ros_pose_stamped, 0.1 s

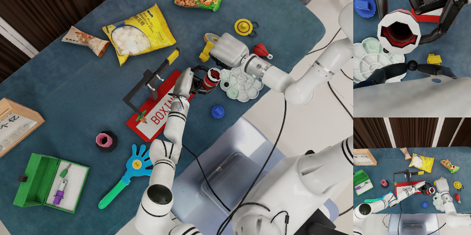R 418 -206 131, 8 10 -99, 99 13 9, 15, tips 2 103 114, -13 119 145, -18 69 92, -34 75 80, -51 77 69. L 393 -147 119, -52 -83 -20, 86 -50 -13, 50, tips 0 92 125, 16 136 147, 20 69 88, 37 74 78, 53 77 69. Camera 256 158 1052, 13 -14 -98, -69 -73 1
right_pose: {position: {x: 0.4185, y: -0.2059, z: 0.1305}, orientation: {x: -0.655, y: -0.753, z: -0.063, w: 0.002}}
right_gripper: {position: 0.0153}
right_thumb: {thumb_x: 0.0023, thumb_y: 0.1027, thumb_z: 0.1140}
right_index: {index_x: -0.0126, index_y: 0.1186, index_z: 0.1451}
right_middle: {middle_x: -0.0179, middle_y: 0.0694, middle_z: 0.0924}
right_ring: {ring_x: -0.0343, ring_y: 0.0747, ring_z: 0.0804}
right_little: {little_x: -0.0505, little_y: 0.0769, little_z: 0.0691}
left_pose: {position: {x: 0.3931, y: -0.1474, z: 0.1186}, orientation: {x: 0.650, y: 0.419, z: -0.573, w: 0.272}}
left_gripper: {position: 0.0499}
left_thumb: {thumb_x: -0.0001, thumb_y: 0.0920, thumb_z: 0.1252}
left_index: {index_x: 0.0163, index_y: 0.1361, index_z: 0.1472}
left_middle: {middle_x: 0.0205, middle_y: 0.0687, middle_z: 0.0876}
left_ring: {ring_x: 0.0371, ring_y: 0.0740, ring_z: 0.0779}
left_little: {little_x: 0.0531, little_y: 0.0775, little_z: 0.0692}

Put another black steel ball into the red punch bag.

right_pose: {position: {x: 0.4163, y: -0.1938, z: 0.1578}, orientation: {x: -0.596, y: -0.799, z: -0.074, w: 0.002}}
right_gripper: {position: 0.0000}
right_thumb: {thumb_x: 0.0023, thumb_y: 0.1026, thumb_z: 0.1141}
left_pose: {position: {x: 0.3931, y: -0.1473, z: 0.1183}, orientation: {x: 0.650, y: 0.419, z: -0.573, w: 0.272}}
left_gripper: {position: 0.0000}
left_thumb: {thumb_x: 0.0000, thumb_y: 0.0913, thumb_z: 0.1260}
left_index: {index_x: 0.0163, index_y: 0.1358, index_z: 0.1472}
